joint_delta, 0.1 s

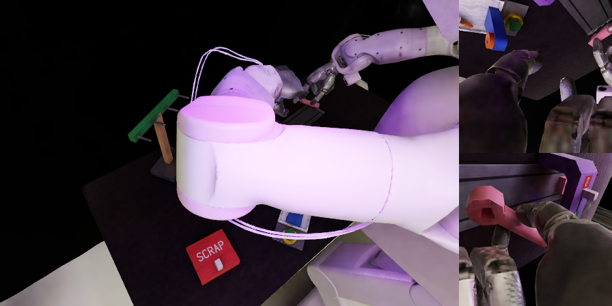R joints 84 -55 -11 77 -56 26 -11, 479 -196 96, -33 59 -74, -81 22 54, 13, tips -52 -84 193, -47 -102 192, -28 -77 100, -9 -79 93, 10 -87 83. L joints 102 -45 -22 98 -126 -25 24, 417 12 229, 24 -42 -88, 11 -89 45, 29, tips -50 77 197, -48 114 196, -23 75 103, -3 77 97, 16 85 87. Camera 59 525 703, 52 -42 -75, -63 -78 -1

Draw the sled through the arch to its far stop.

R515501472514437474502487l500500500 L500500500500500500500503t500501500i500499500l500500500
